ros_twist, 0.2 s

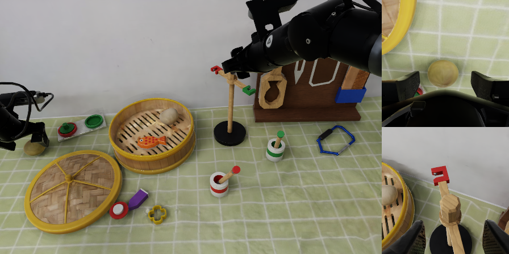R 500 -71 239, 70 29 -65, 39 -92 1, 42. L 502 477 37, 30 2 -96, -7 100 0, 82. Camera 18 20 539, 71 4 -70, -1 -100 -7

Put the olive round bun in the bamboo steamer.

right_twist: {linear: {x: 0.000, y: 0.000, z: 0.000}, angular: {x: 0.00, y: 0.00, z: 0.00}}
right_gripper: {position: 0.042}
left_twist: {linear: {x: 0.003, y: 0.007, z: -0.027}, angular: {x: 0.00, y: 0.00, z: 0.00}}
left_gripper: {position: 0.082}
